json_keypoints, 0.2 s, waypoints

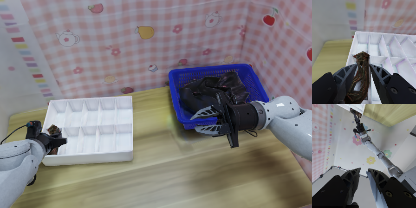R 404 -148 300, 0 98 18, -94 7 -34, 21. L 618 268 83, 72 -14 -68, -16 -99 4, 32. Camera 96 47 800, 61 -17 -78, -27 -96 0
{"right": {"points": [403.3, -266.6, 278.3, 422.9, -149.8, 306.6, 384.6, -147.1, 292.6]}, "left": {"points": [531.5, 285.0, 164.0, 614.0, 242.2, 83.7, 622.1, 293.4, 81.6]}}

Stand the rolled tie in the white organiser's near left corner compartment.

{"right": {"points": [403.4, -266.7, 278.5, 422.9, -150.0, 306.8, 385.0, -147.2, 292.8]}, "left": {"points": [531.5, 284.0, 159.9, 614.7, 244.4, 79.8, 621.8, 289.2, 77.9]}}
